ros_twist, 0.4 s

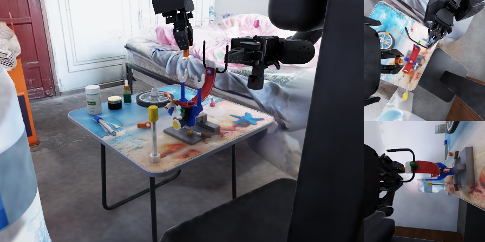R 294 -109 237, 1 100 2, -100 1 0, 5. L 365 8 286, -22 -11 -97, -44 90 0, 22. Camera -349 657 461, 69 -61 -40, -66 -75 0

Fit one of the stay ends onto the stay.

right_twist: {linear: {x: 0.000, y: 0.000, z: 0.000}, angular: {x: 0.00, y: 0.00, z: 0.00}}
right_gripper: {position: 0.000}
left_twist: {linear: {x: -0.029, y: -0.042, z: 0.022}, angular: {x: -0.01, y: 0.02, z: -0.19}}
left_gripper: {position: 0.000}
